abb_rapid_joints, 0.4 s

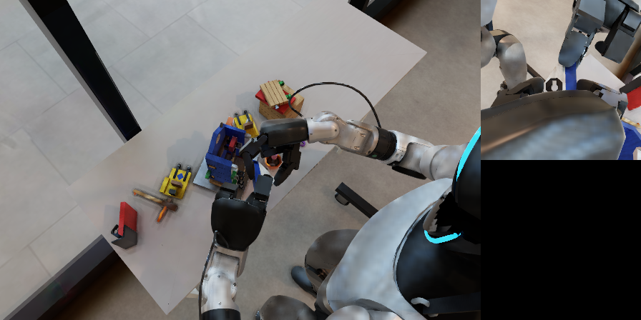R joints -18 -30 23 -19 -9 12 27, 249 2 160, -37 77 -52, 74 58 34, 39, tips -21 63 130, -23 110 125, -51 43 53. L joints -24 54 -51 -8 42 -19 56, 236 28 172, 22 -82 -52, 3 -53 85, 28, tips 20 62 127, 15 92 124, 47 33 51. Camera 134 191 719, 28 -30 -91, -73 -68 0
T_ROB_R: MoveAbsJ [-18.4,-30.2,22.8,-19.4,-9.1,11.6,26.6], vmax, fine, tool0;
T_ROB_R: g_MoveTo 39.4;
T_ROB_R: Set_thumb [-21.2,62.6,130.4];
T_ROB_R: Set_index [-23.4,109.6,124.7];
T_ROB_R: Set_middle [-50.6,42.7,53.3];
T_ROB_L: MoveAbsJ [-24.3,54.2,-51.2,-8.1,42.5,-19.3,55.9], vmax, fine, tool0;
T_ROB_L: g_MoveTo 27.8;
T_ROB_L: Set_thumb [19.9,62.4,126.5];
T_ROB_L: Set_index [15.2,91.5,124.0];
T_ROB_L: Set_middle [47.2,33.2,50.8];

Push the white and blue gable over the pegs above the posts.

T_ROB_R: g_MoveTo 17.4;
T_ROB_R: Set_index [-23.5,109.9,124.7];
T_ROB_L: MoveAbsJ [-25.6,50.6,-52.6,-5.6,44.7,-17.9,55.4], vmax, fine, tool0;
T_ROB_L: g_MoveTo 13.2;
T_ROB_L: Set_thumb [19.4,67.3,125.3];
T_ROB_L: Set_index [14.6,89.5,123.3];
